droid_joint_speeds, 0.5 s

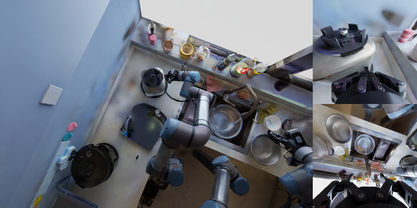R joints 44 -126 112 -96 -69 -41, 381 -278 514, 48 2 -88, 0 100 2, 87. L joints 77 -47 88 -132 -46 91, 738 368 136, 16 67 -72, 97 -23 0, 0. Camera 349 385 1358, 12 2 -99, 13 -99 -1

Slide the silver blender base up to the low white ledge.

[0.00, 0.00, 0.00, 0.00, 0.00, 0.00, 0.00, -0.01, 0.21, -0.20, 0.21, -0.01, -0.31, 1.00]
